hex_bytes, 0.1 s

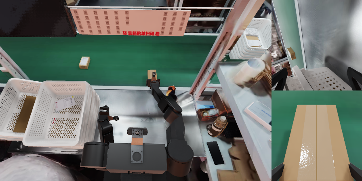R 165 1121 891, 1 55 83, 100 -1 0, 75. L -224 1072 534, -2 58 82, -4 82 -58, 99. Camera 1176, 1 82 57, 100 -1 0

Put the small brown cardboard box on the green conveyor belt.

7CD82582B7FB7F1807A74800800800800800800035
